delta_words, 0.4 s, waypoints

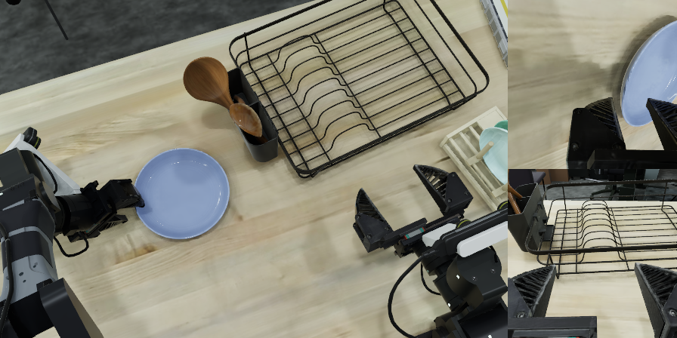R 221 882 317, -40 14 90, 91 0 41, 93. L -221 978 305, 49 81 33, 71 -59 39, 41. Camera 1026, 0 93 36, 100 0 0

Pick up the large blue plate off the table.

R right 0 L right 13 down 21 near 5 tipnear 2 ccw 1 tipright 1 close 7
